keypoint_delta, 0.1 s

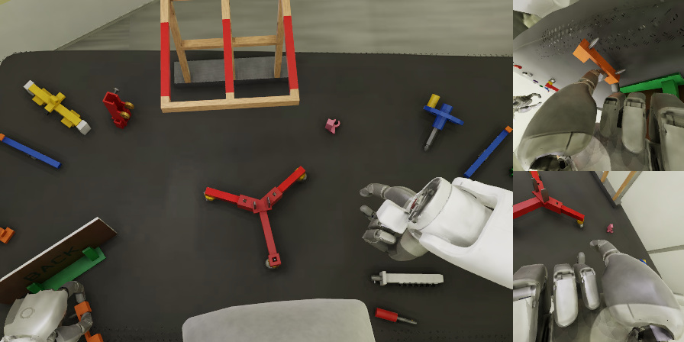R 192 889 244, -66 52 54, -11 -78 61, 23, tips -48 -75 196, -45 -104 196, -28 -73 100, -8 -77 94, 10 -85 84. L -317 983 67, 24 96 12, -46 1 89, 17, tips -46 80 192, -46 106 191, -28 77 99, -7 79 94, 11 85 83. Camera 1015, 0 95 32, 100 0 0

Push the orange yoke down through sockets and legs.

R493506493496496501489484496t500499500i500501500m500500500 L503487502514498484497498515
